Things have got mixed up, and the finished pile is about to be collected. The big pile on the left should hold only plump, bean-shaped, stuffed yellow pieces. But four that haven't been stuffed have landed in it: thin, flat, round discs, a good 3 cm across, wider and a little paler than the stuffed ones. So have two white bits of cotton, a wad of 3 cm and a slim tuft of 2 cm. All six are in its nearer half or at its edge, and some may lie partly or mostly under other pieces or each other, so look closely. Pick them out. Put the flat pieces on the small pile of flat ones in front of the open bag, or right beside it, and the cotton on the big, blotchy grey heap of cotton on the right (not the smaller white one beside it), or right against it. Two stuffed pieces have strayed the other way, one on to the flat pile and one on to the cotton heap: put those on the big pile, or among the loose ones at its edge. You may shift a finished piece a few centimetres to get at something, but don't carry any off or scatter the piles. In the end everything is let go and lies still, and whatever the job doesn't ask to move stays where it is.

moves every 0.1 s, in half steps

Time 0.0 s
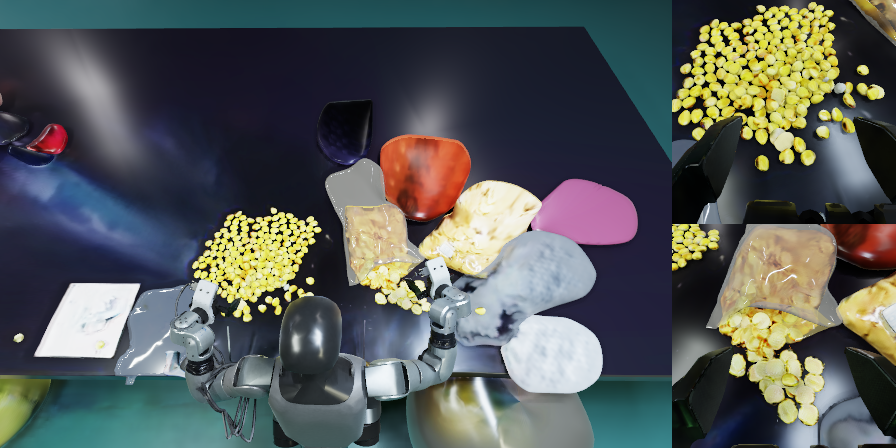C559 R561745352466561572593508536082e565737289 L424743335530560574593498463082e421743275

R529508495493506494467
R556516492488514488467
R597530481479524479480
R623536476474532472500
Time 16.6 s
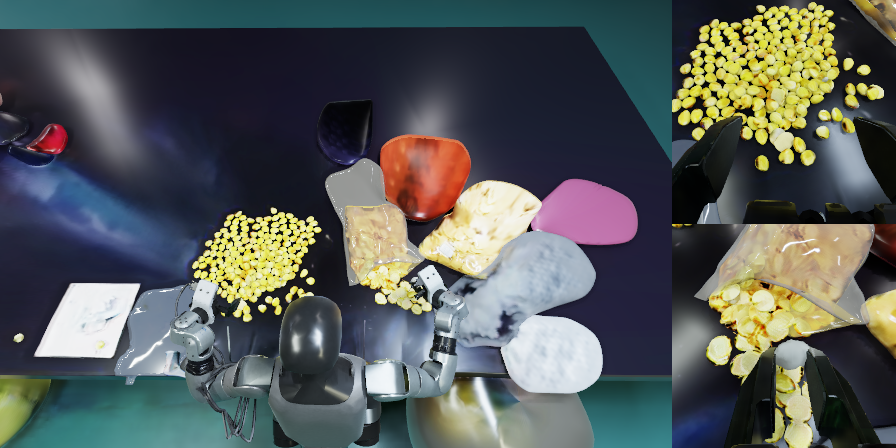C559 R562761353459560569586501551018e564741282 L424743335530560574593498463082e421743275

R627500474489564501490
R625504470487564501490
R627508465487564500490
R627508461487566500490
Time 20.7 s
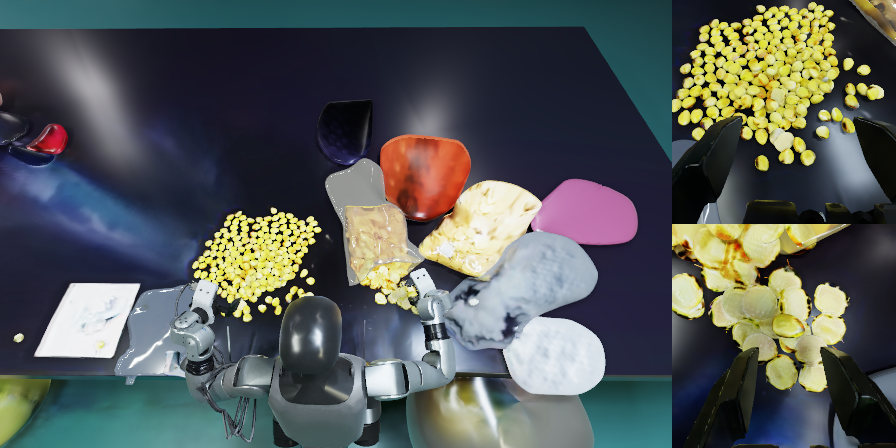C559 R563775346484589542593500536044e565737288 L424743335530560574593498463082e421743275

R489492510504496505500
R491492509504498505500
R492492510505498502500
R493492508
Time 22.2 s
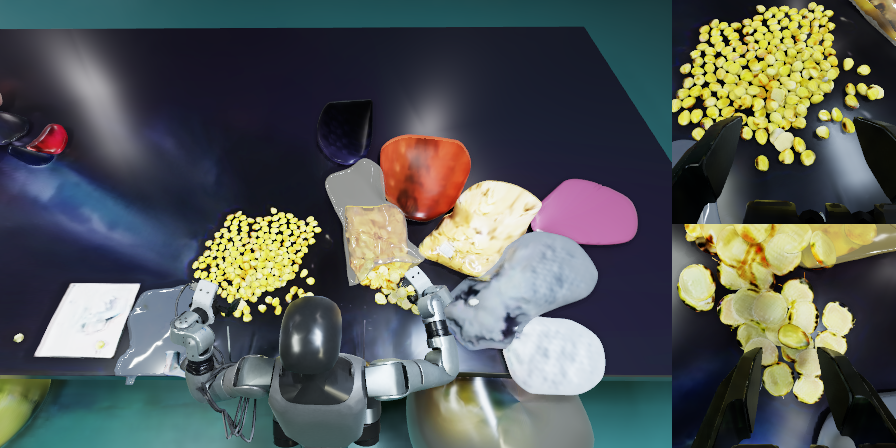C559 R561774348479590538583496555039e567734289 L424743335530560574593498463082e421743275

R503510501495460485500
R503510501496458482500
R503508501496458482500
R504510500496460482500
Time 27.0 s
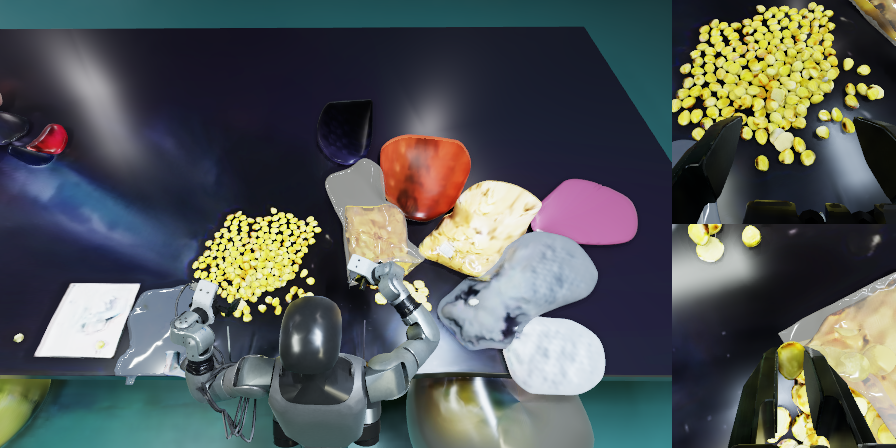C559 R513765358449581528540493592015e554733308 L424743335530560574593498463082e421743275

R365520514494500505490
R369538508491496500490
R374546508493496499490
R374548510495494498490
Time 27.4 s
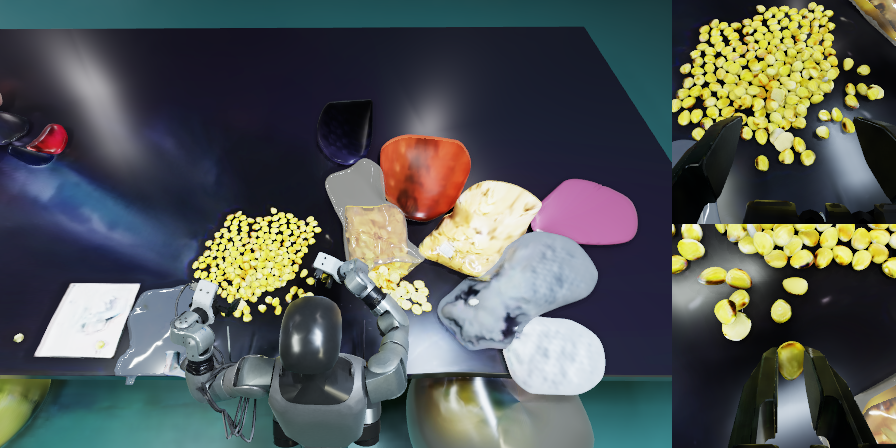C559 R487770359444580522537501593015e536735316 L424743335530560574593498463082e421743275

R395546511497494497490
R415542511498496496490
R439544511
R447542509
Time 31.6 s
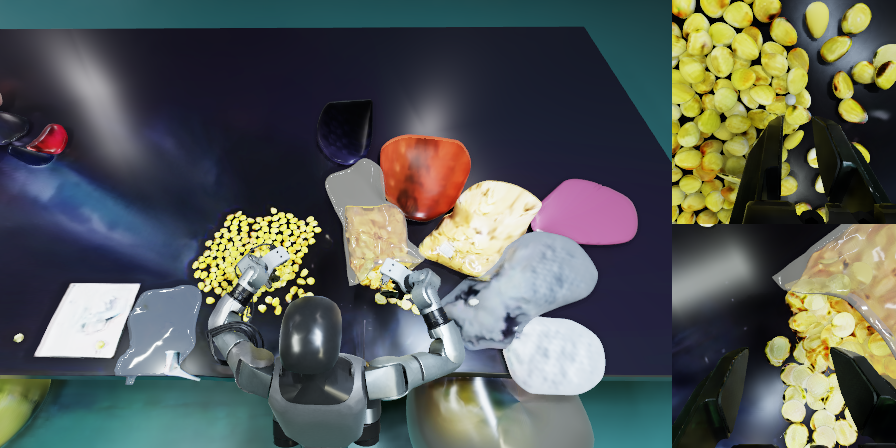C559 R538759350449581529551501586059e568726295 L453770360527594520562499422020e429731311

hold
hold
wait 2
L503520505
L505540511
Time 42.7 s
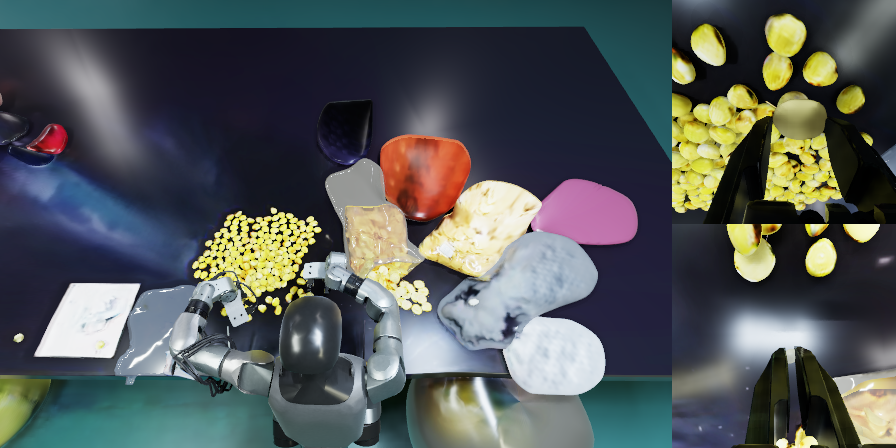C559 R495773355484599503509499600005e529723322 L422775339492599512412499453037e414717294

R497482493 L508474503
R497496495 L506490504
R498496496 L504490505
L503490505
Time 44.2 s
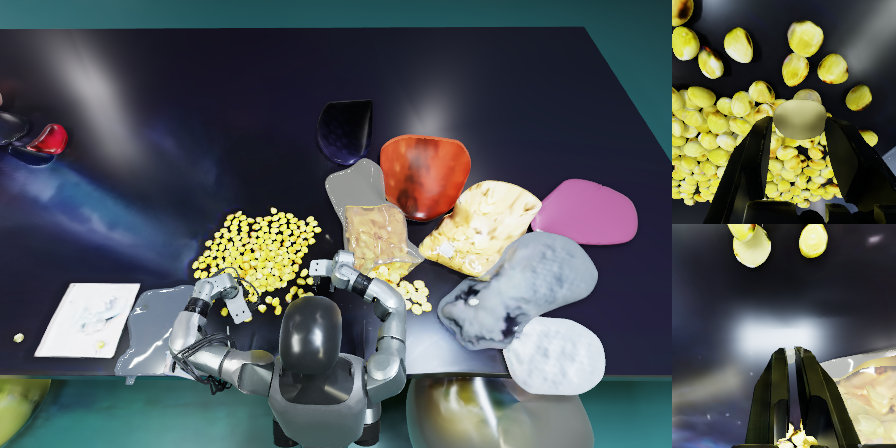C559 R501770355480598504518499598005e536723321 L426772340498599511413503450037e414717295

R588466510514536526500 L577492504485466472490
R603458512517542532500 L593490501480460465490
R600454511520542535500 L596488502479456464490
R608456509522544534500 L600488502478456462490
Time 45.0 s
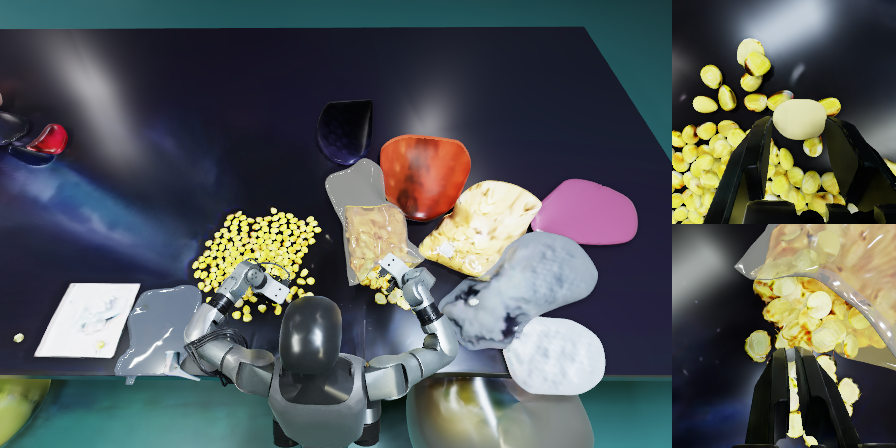C559 R545762354466586538571497570005e566728297 L460768342539592495453516413037e419725303

R642482487517556512500 L627488512487456462490
R645486479512556508500 L637490511489456461490
R648490473507558506500 L643490513491458462490
R649494459499556503500 L642494516492458464490
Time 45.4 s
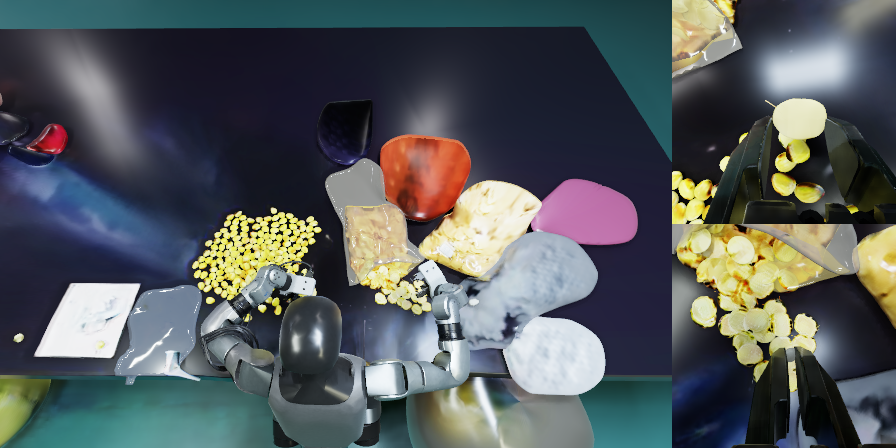C559 R569761349478583552591498542005e570728286 L485767344561579501480517403037e427733308

R647500451492556502500 L640498517493456466490
R646504443487554500500 L638502517491462471490
R643508438485554500500 L637506516490468478490
R627516441485546500500 L635512519487474486490
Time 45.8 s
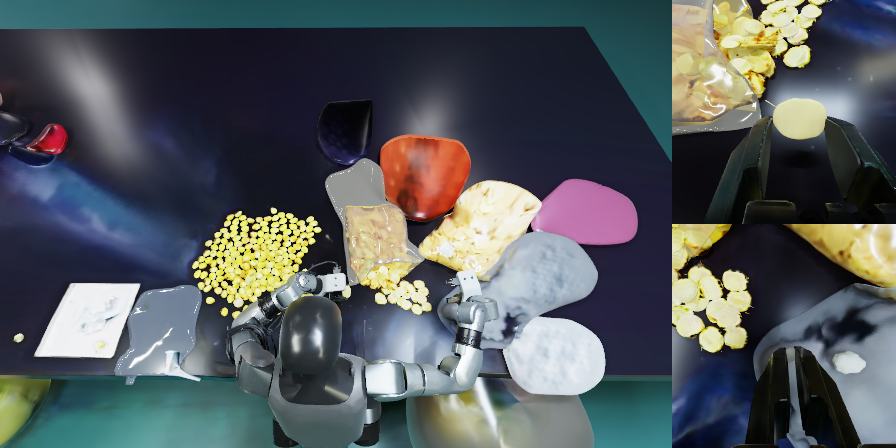C559 R593761340493586551599502511005e572725283 L512766346574566511504512401037e444742313

R608522448487536500500 L636518516486478493490
R583534461490520498500 L631522516487482495490
R569544468491510495500 L629524517488484497490
R545544474492502497500 L610526517492486497490
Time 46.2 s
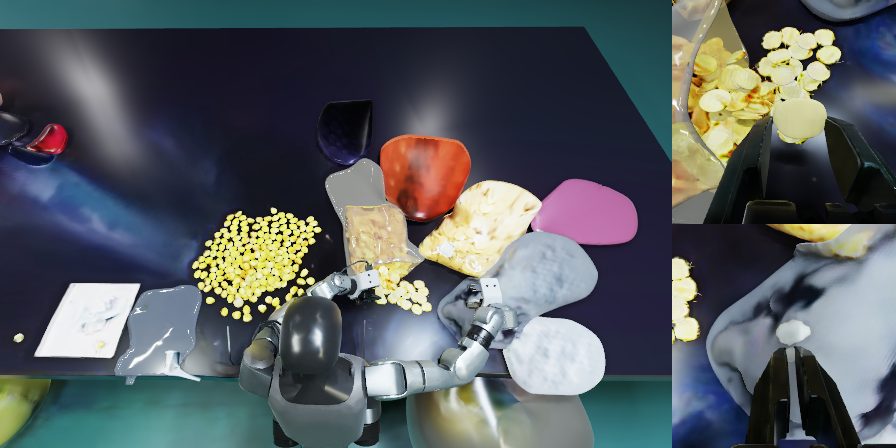C559 R606765337498586550600503499005e572723286 L537768347577562511514500401037e466742315

R527542477492500497500 L590528518495488498490
R514530478492500497500 L563536517501492502490
R509516482494500496500 L553540510
R509508487494500496514 L530538508505500502490
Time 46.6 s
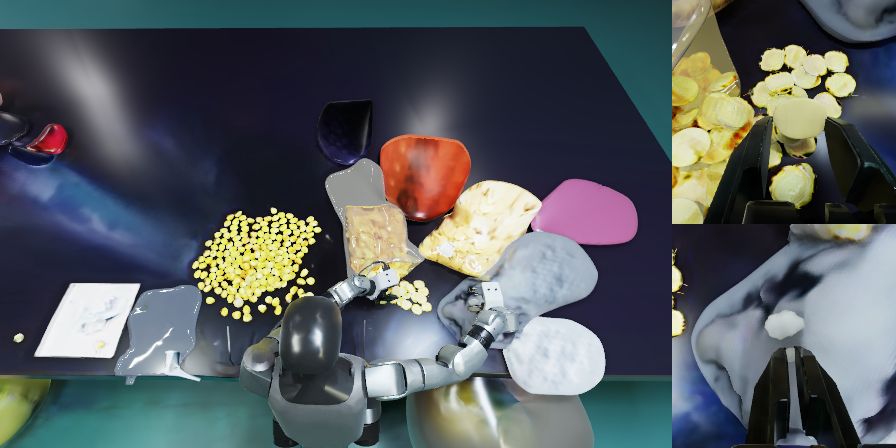C559 R607769336497587550600504499007e572723288 L549774350577562513520497402037e480736314

R509508487494500496514 L517534503505502502490
R508508485494500496508 L505518502505504502490
R507508486494500496500 L506506495505504502490
R505504491 L505500496507504501514
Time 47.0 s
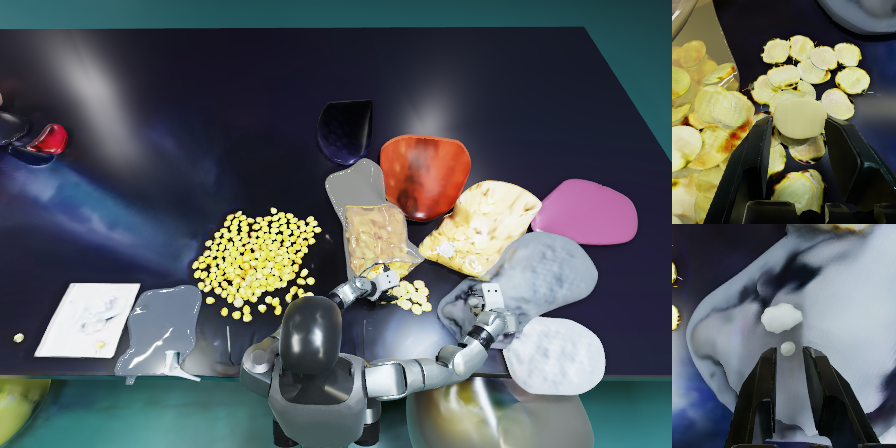C559 R608770334498588548600503500018e572723288 L549778351577562514522496402038e484732313

R505500496 L508496494507506501514
R503500497 L508496494508508503510
R503500497 L508496494506506504500
L506494495505504502500
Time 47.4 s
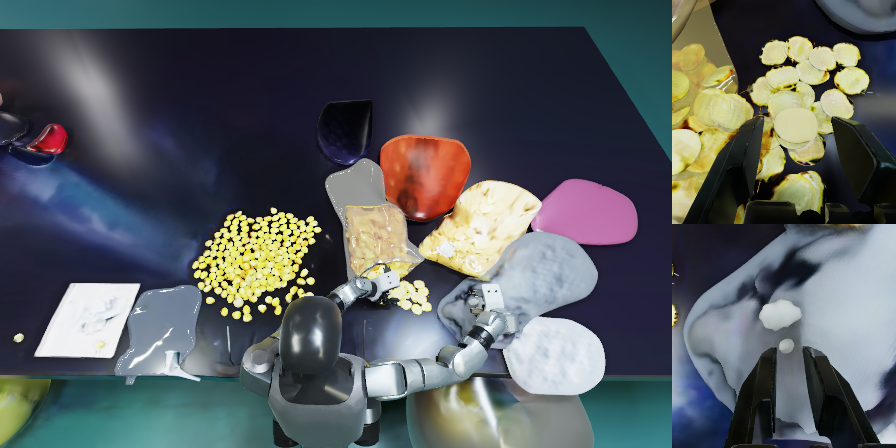C559 R608770334498588547600502499018e572723288 L550778350577562515520498402049e484733313

L505496496
L504498498
hold
hold
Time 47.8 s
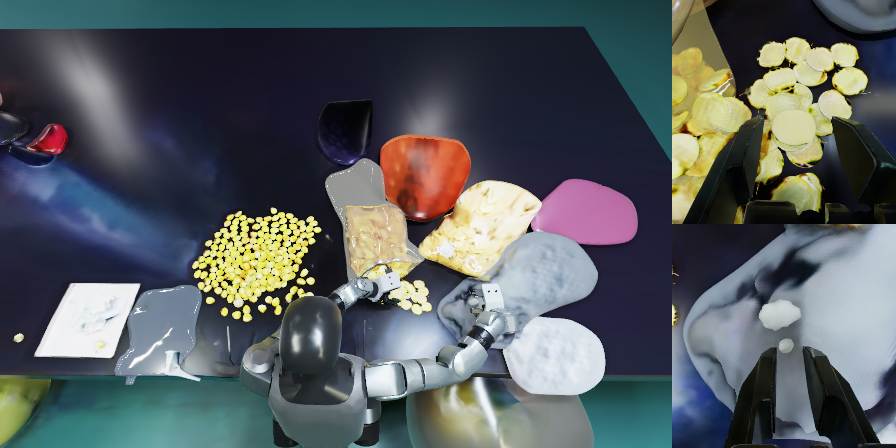C559 R608770334499588547600502499018e572723288 L550778350576563515519500402049e485733313

hold
hold
hold
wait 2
R501480497 L490476498
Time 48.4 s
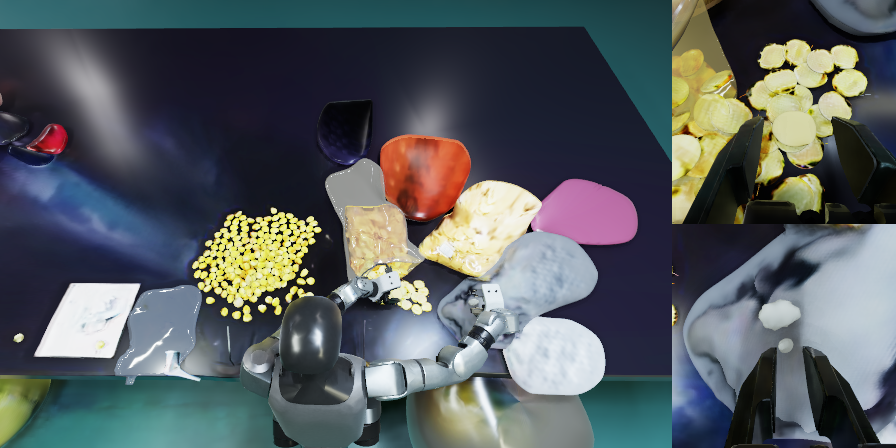C559 R608770334499588547600501499018e572723287 L550777350577562515520499402049e483733313

R499460494 L479452497
R489442494504500500532 L445448499500504504491
R474436501510500502532 L420456498499508507491
R457428511517498503518 L389474503493508510494
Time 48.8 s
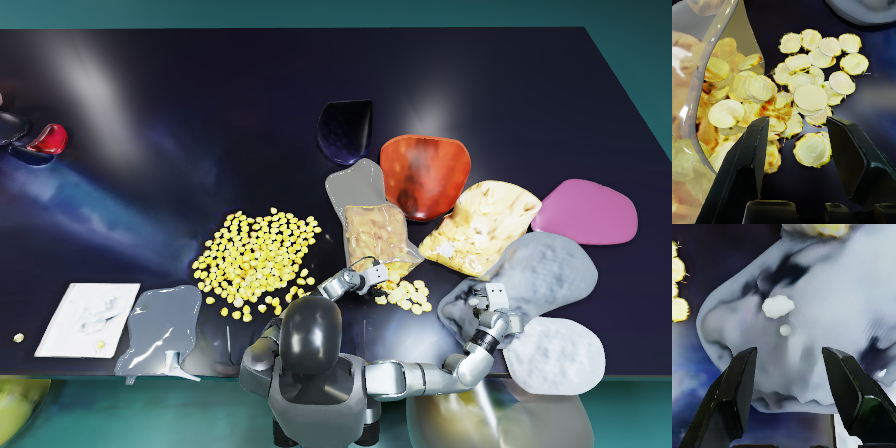C559 R607761331501588548600500498048e574720282 L537771353574566515520501402041e470739316

R447424518522498505500 L382480502493510508500
R448430520524500504500 L376484503491510509500
R456436518523500502500 L371486503491510509500
R472460511514500502500 L371486498493506508500
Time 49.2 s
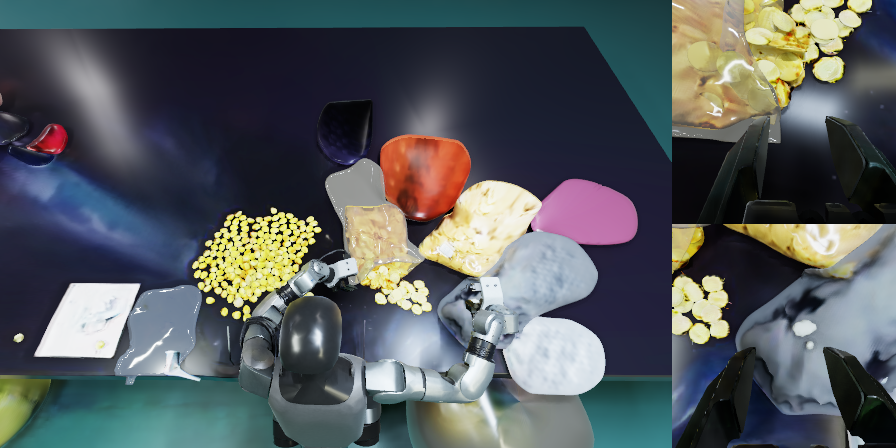C559 R599750334500582557600501500049e574720277 L512769355569572510516499401041e452739318

R489482505508502503500 L370488496493500508500
R498496501 L371486494494492507500
L370486494494486507500
L368488491497484508500e423494454
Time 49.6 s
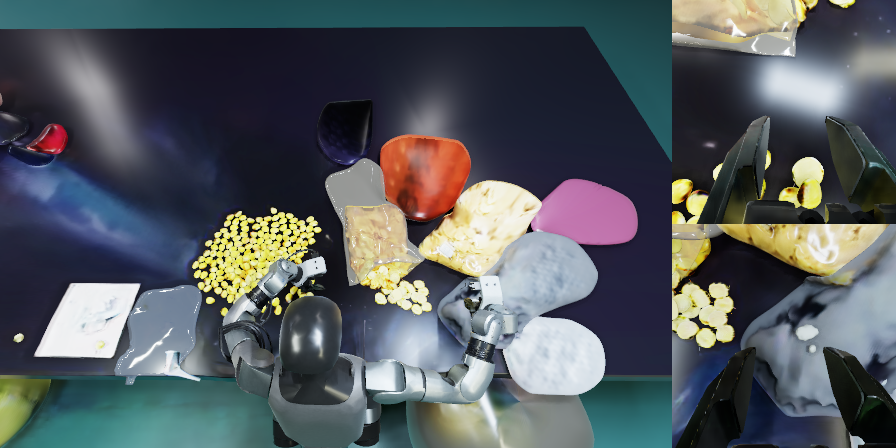C559 R598748334500581559600501499049e574720276 L487769354562577510521496402041e435736313

L368490491497482508500e430492449
L364492493500480509500
L358492493502478510500
L363496484502470510500
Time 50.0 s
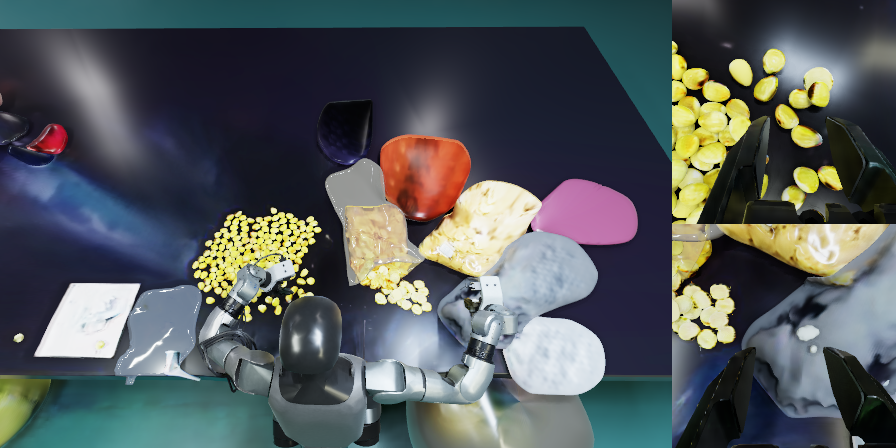C559 R598749334499581559600502499049e574720276 L462771351554583515533495406041e423734302

L365498481502462508500
L368498477502458508500
L365498479503456507500
L366500478503458507500
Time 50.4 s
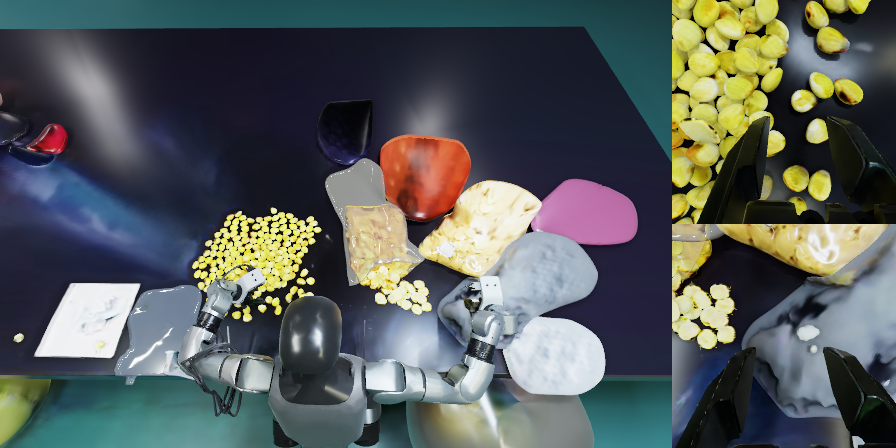C559 R598749334499580559600502499049e574720276 L438774344544587523555495417041e415730289

L367500480504458509500
L390496487504466509500
L411494493506472508500e496498473
L445490501506482504500e500504487
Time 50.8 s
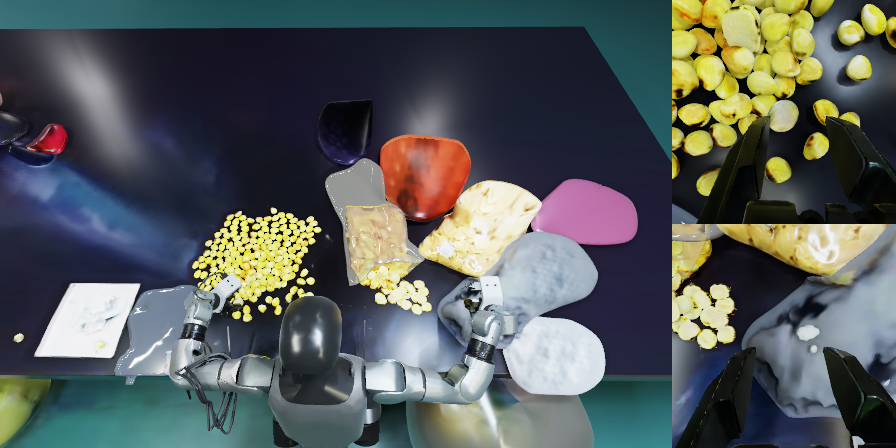C559 R598749334499580559600502499049e574720276 L422776340536588531569497428041e413728282

L465492501504490505500
L478492501502494504500
L485496500
L485496500
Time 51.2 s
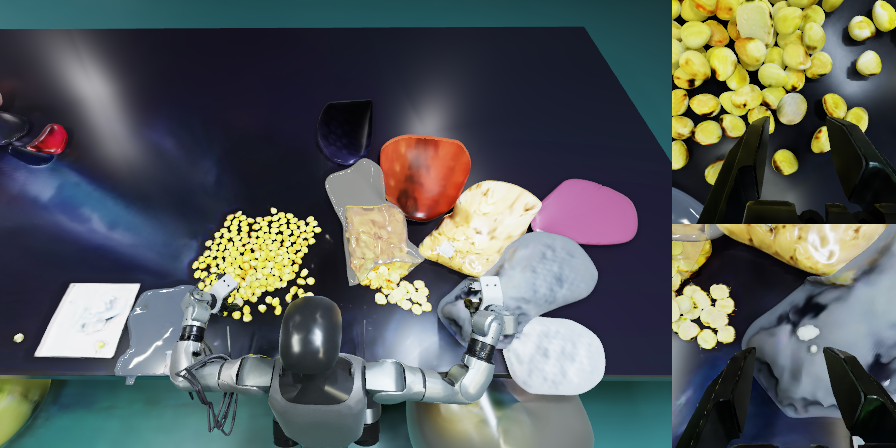C559 R598749334499581559600502499049e574720276 L420775341535588532571498429041e413729281

L485496500
L488496499
L493496499
L496498500
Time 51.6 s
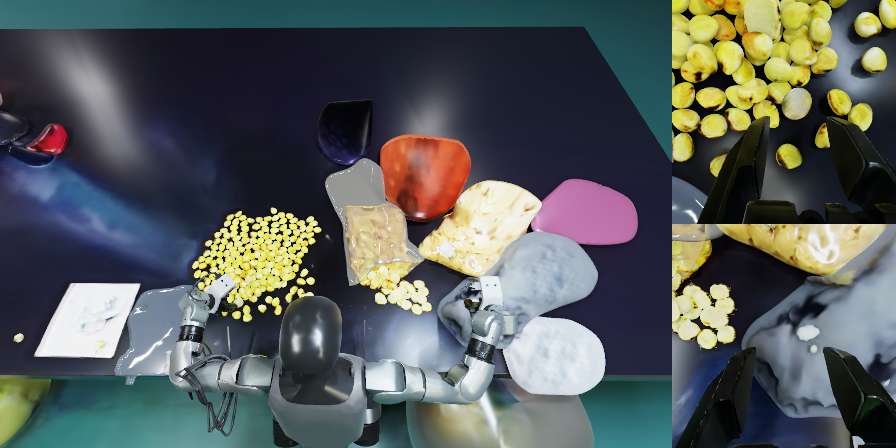C559 R598749334499581559600502499049e574720276 L419775341533588533572499431041e413729281

hold
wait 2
L503506501500488500500
L503510503500476500500
L508514503500466500500
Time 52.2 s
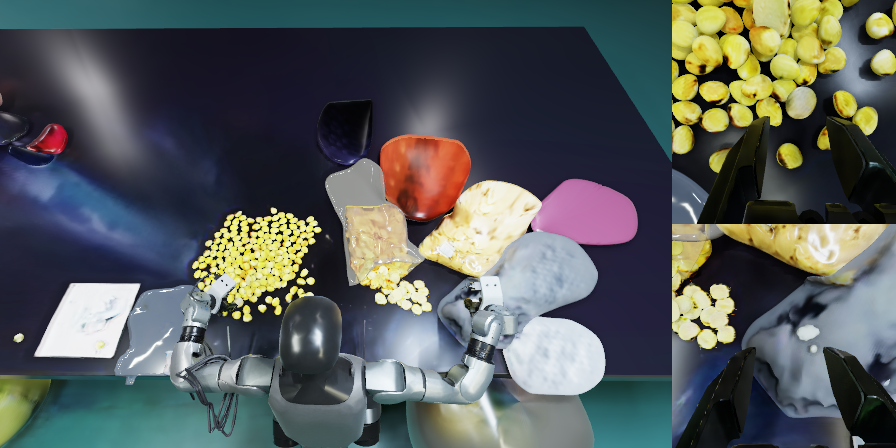C559 R598749334499581559600502499049e574720276 L419776341529589536578500437041e414730281

L512516501499462498500
L511516499499460498500
L511516499499460498500
L510514502499460498500
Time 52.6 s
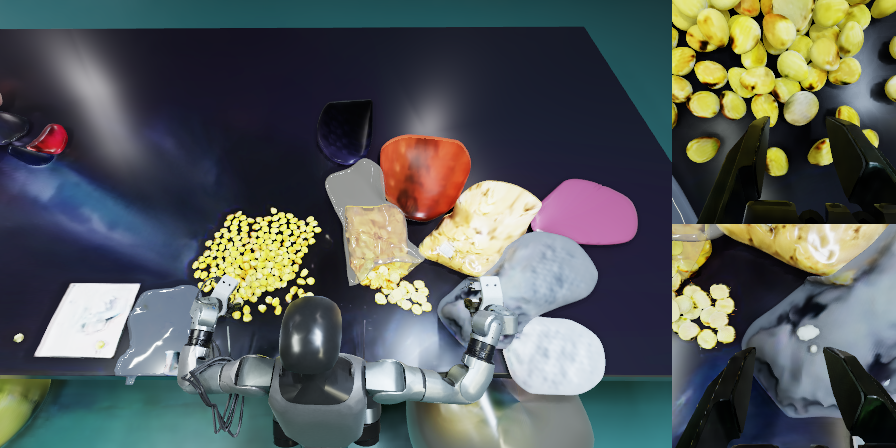C559 R598749334499581559600502499049e574720276 L420779342519589542591500458041e416735280

L510514502499460498500
L507516501499470498500
L507520501500480500500
L507524506500490500500
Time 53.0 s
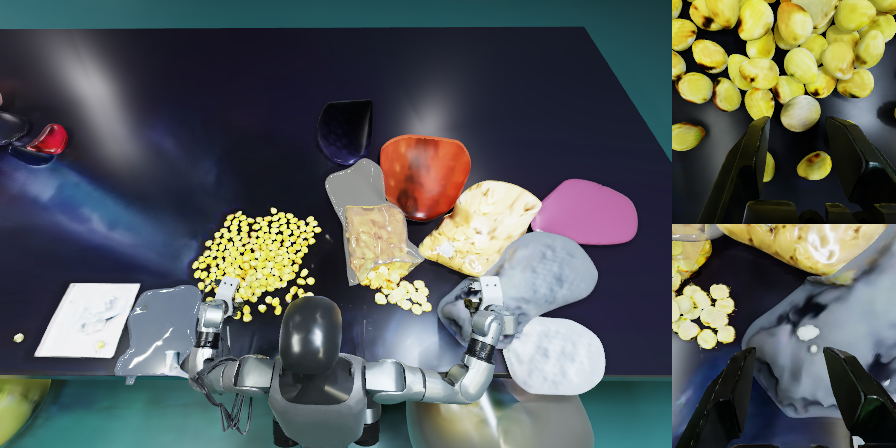C559 R598749334499581559600502499049e574720276 L421782342513589545597499475041e419741282

L509526509
L503520507
L503512503
L504506500498502501481
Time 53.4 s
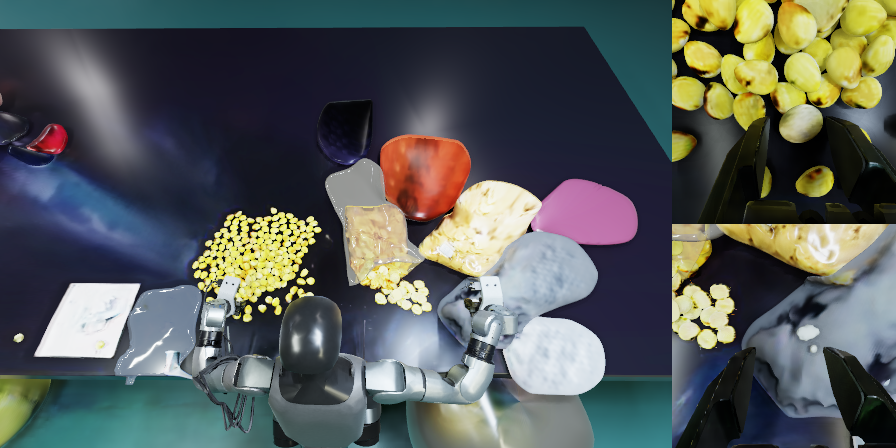C559 R598749334499581559600502499049e574720276 L421784344512588545597499476036e421743282

L505506497498502501481
L505506496498502501490
L505506496498502501492
L505506496498502501492
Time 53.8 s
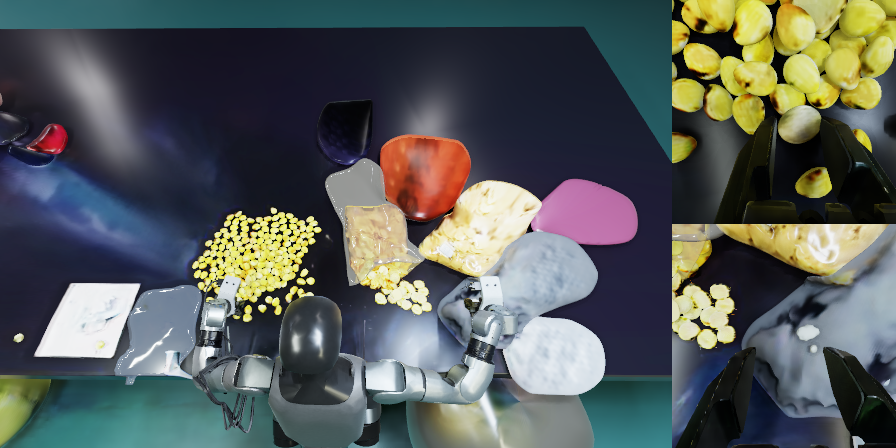C559 R598749334499581559600502499049e574720276 L421784344512588545597500476030e420742283

L505506496497502499492
L505480496497508499490
L505456496497516499490
L504434498499522498490
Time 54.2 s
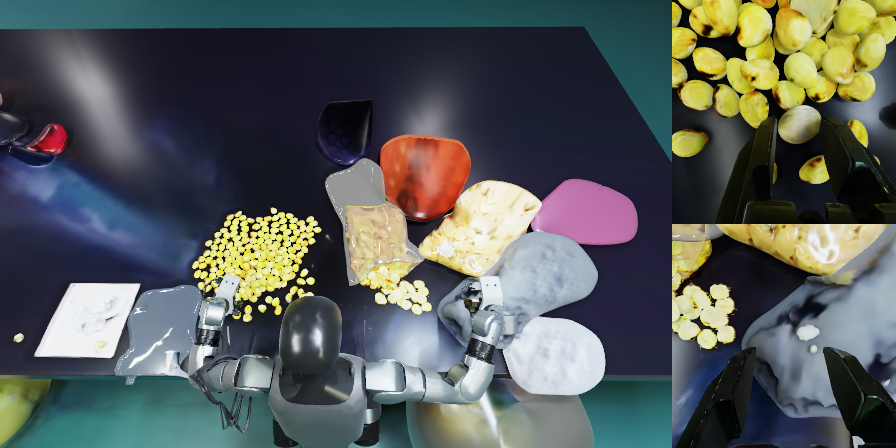C559 R598749334499581559600502499049e574720276 L421780343512590543595501470030e419740283

L508426503502524495490
L508450503502514495490
L509474505504506494490
L509490505
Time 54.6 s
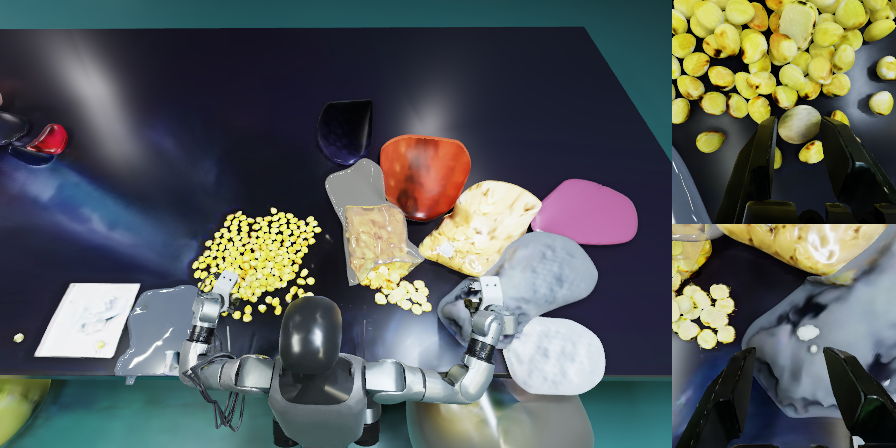C559 R598749334499581559600502499049e574720276 L421773343517590541593500463030e416734283

L504490505
L504492505
L504492505
L502492504
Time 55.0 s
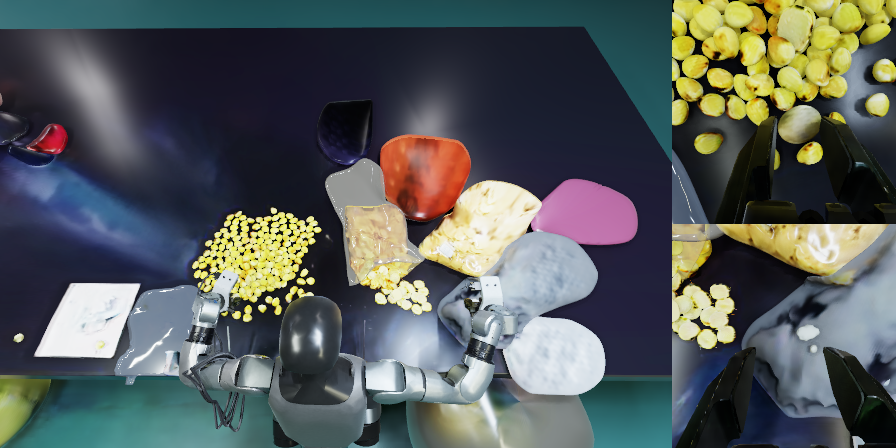C559 R598749334499581559600502499049e574720276 L421773343518589542593499463030e416734283

L502494504
L501496502
hold
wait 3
L521496508502510499490
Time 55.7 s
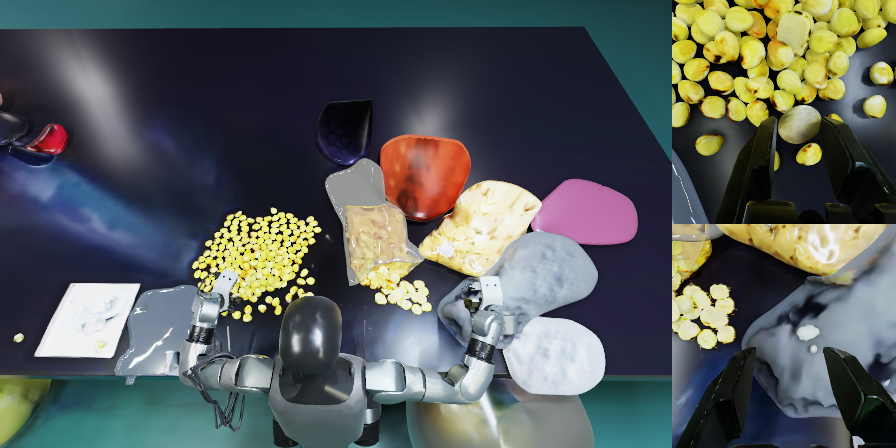C559 R598749334499581559600502499049e574720276 L422772343518588543593499462030e416734284

L546494514503520497490
L585490522504536494490
L611490526503546492490
L630490528502554490490
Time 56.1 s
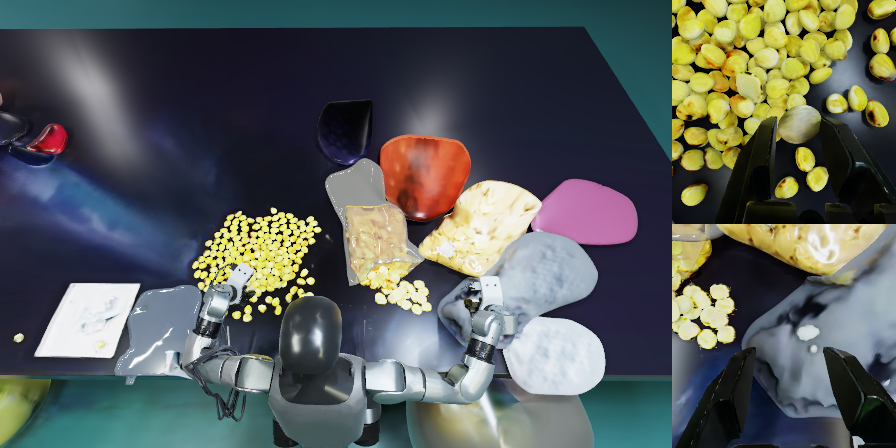C559 R598749334499581559600502499049e574720276 L436768349530585542582499443030e417734290

L637494524501556488490
L639500519501556488490
L639502515501556488490
L638504513502548490490
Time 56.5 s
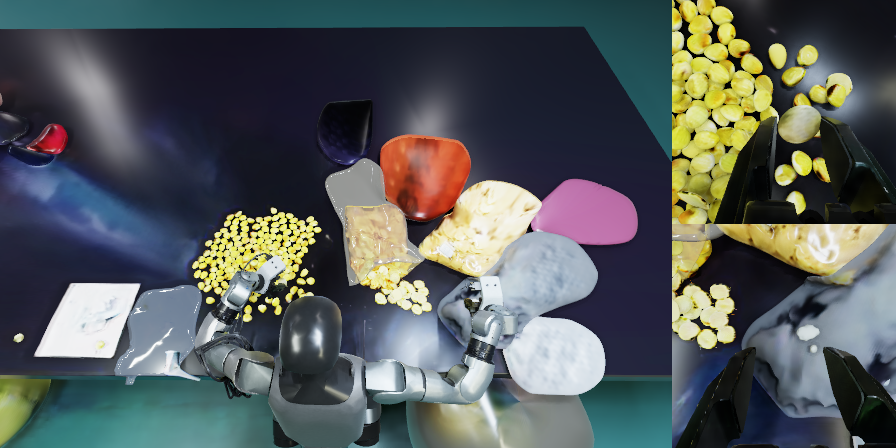C559 R598749334499581559600502499049e574720276 L462765353551580531558495418030e423735301

L636506512503538492490
L636508507503534492490
L633508506505532491490
L634508504506532493490
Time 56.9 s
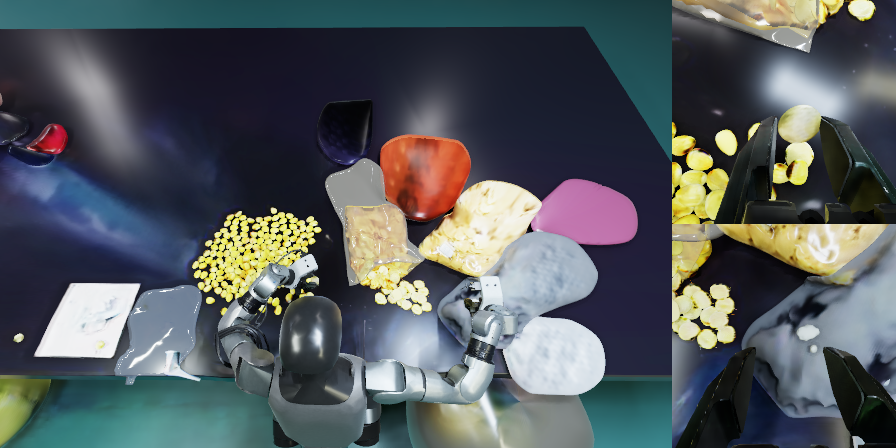C559 R598749334499581559600502499049e574720276 L488765354563575519537492407030e435738311

L637510500507532492490
L637512496507524492490
L635514492509516491490
L635514486512510492490
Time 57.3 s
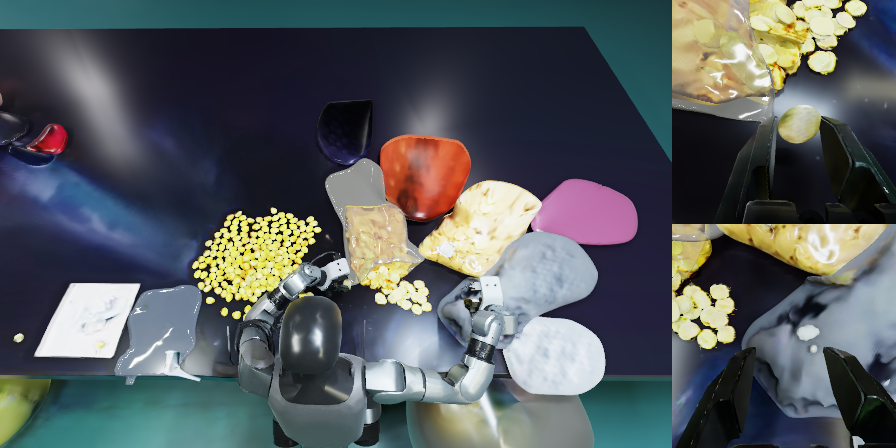C559 R598749334499581559600502499049e574720276 L513767352571569512523493403030e451741316

L634512484512506492490
L635512481512506492490
L633512482512506492490
L610518486514504496490
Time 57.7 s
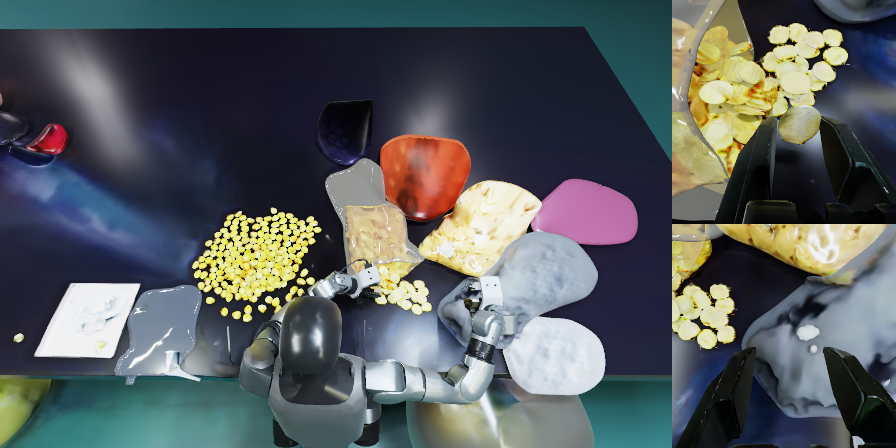C559 R598749334499581559600502499049e574720276 L537769348576563512520495402030e467742315

L589524492512504497490
L566532500509502500490
L557534500507504501490
L536532501506502504490
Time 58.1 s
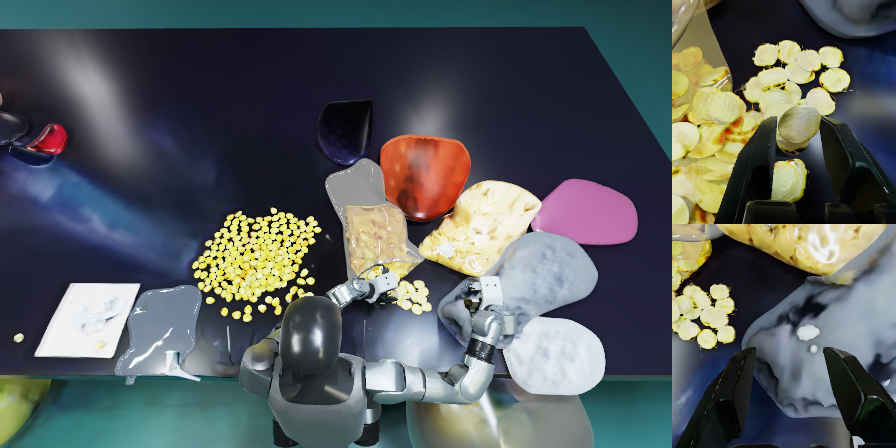C559 R598749334499581559600502499049e574720276 L548775348577562513520497402030e478739313

L518528501505502502490
L509514500505502502490
L512500497507504501490
L513492494506506499514
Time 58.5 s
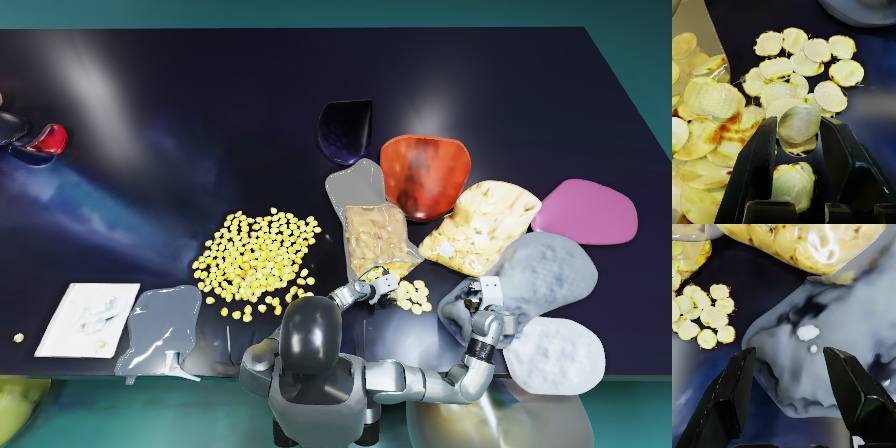C559 R598749334499581559600502499049e574720276 L548779349576563515521497402032e481738312

L513490494506506499514
L512492492504506500510
L510494493505506502500
L508494494505504502500
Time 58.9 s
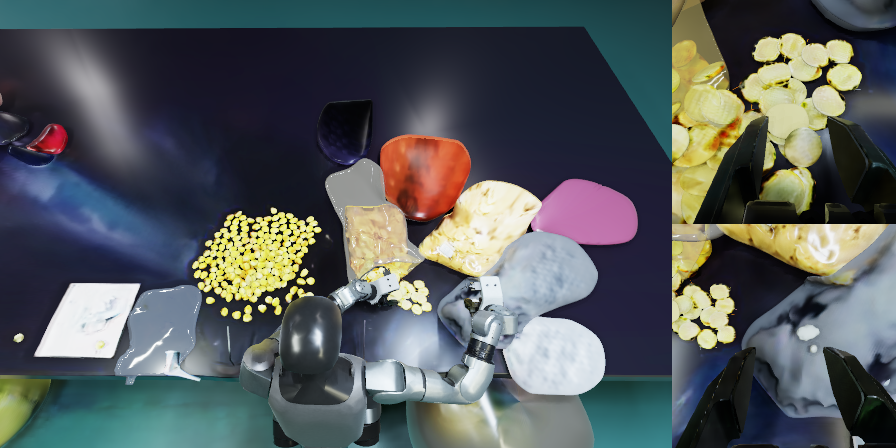C559 R598749334499581559600502499049e574720276 L549778348577562515520498402043e481737312

L506496495
L505496496
hold
hold
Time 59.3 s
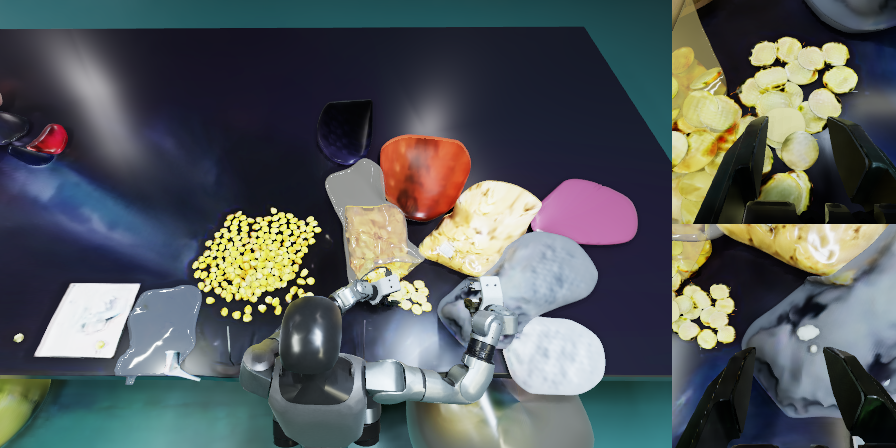C559 R598749334499581559600502499049e574720276 L550778348577562515519500402043e481738312

hold
hold
L488476499
L479452499
L443448506498510505500
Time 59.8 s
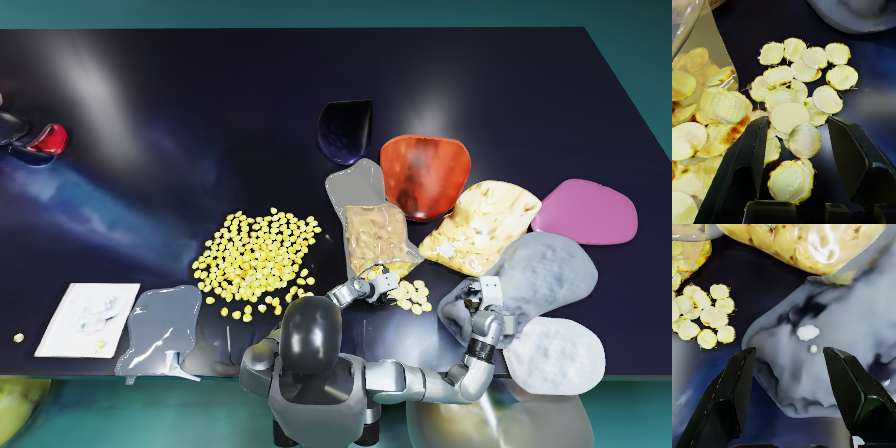C559 R598749334499580559600502499049e574720276 L546773349576563515519501402043e476739314

L415458511496518511500
L384474521496524515500
L380474518496528515500
L374478519496530515500
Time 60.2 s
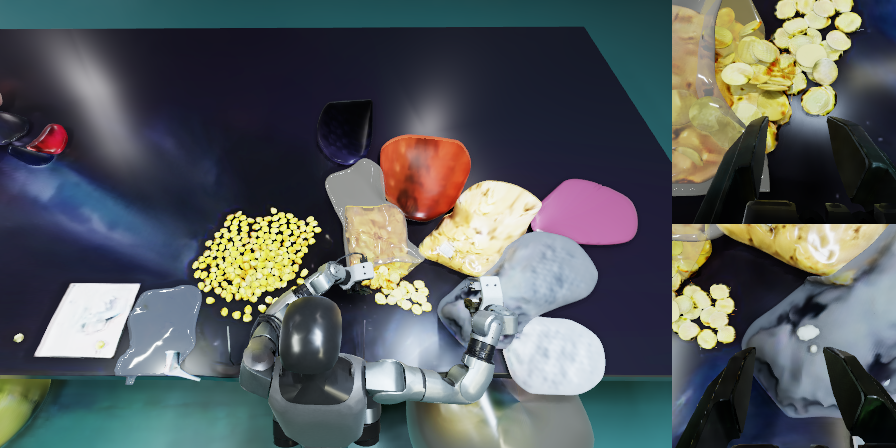C559 R598749334499580559600502499049e574720276 L524770354569572506507501400043e461737319

L372480518494530516500
L372482513496522515500
L367484513499514516500
L365486508501508517500
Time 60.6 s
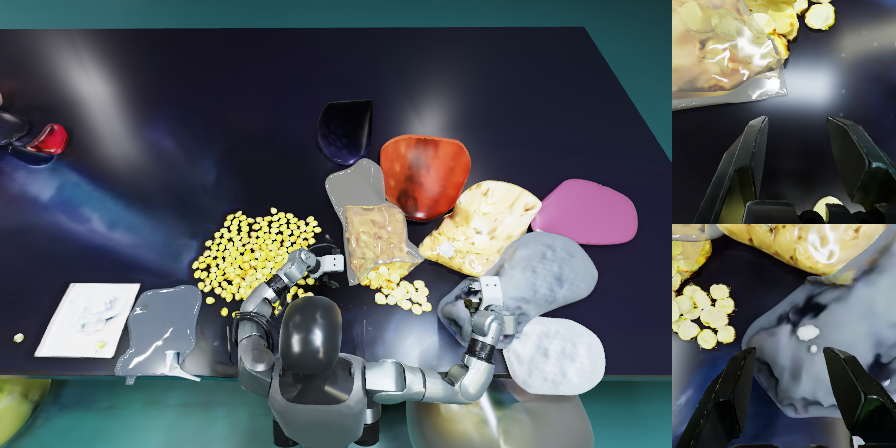C559 R598749334499580559600502499049e574720276 L499768357560580497496499400043e446732320

L363490504502506519500
L362494502502502519500
L362494502503502516500
L360494503501494517500
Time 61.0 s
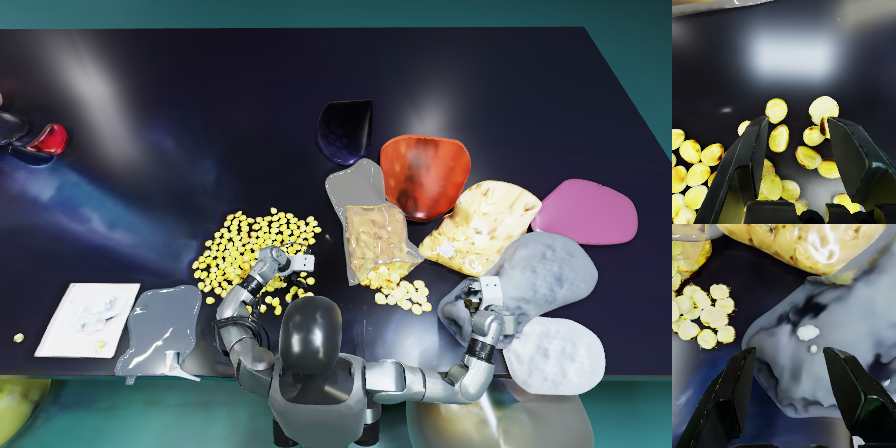C559 R598749334499580559600502499049e574720276 L474769357549587496495498400043e433728316

L358492508503488516500
L354492513502478519500
L352494514502474519500
L353496515502470519500
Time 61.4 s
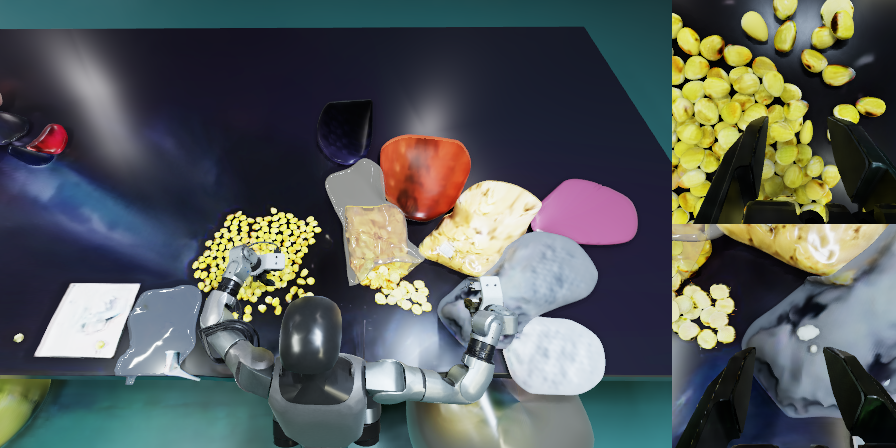C559 R598749334499580559600502499049e574720276 L449769358538593500506498400043e426725311

L355496515501470517500
L377496511502474514500
L399494510503478512500
L439492506503486507500
